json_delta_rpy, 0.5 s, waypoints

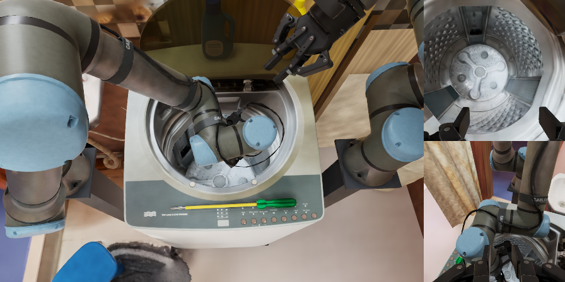R 77 -122 362, -30 64 -71, 90 43 0, 31. L 73 -87 -39, 28 4 -96, 69 -70 17, 87. Camera -274 5 824, 40 1 -92, -3 -100 -2

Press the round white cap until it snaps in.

{"right": {"position": {"x": 0.0, "y": 0.0, "z": 0.3}}, "left": {"position": {"x": -54.8, "y": 36.1, "z": 209.2}, "rotation": {"roll": -13.4, "pitch": -5.2, "yaw": -9.5}}}
